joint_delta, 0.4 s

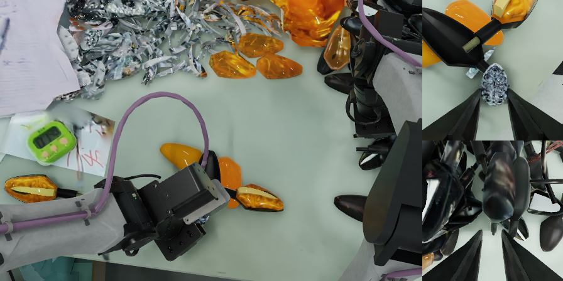R joints -4 115 81 -52 24 80, 382 -323 64, 5 -41 -91, -100 -8 -2, 30. L joints -54 86 35 -16 4 -8, 162 -14 22, 16 -35 -93, -74 -66 12, 41. Camera 4 -3 839, 36 -4 -93, 13 -99 9

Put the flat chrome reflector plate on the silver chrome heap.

R500500500500500500501 L508459546402501500459
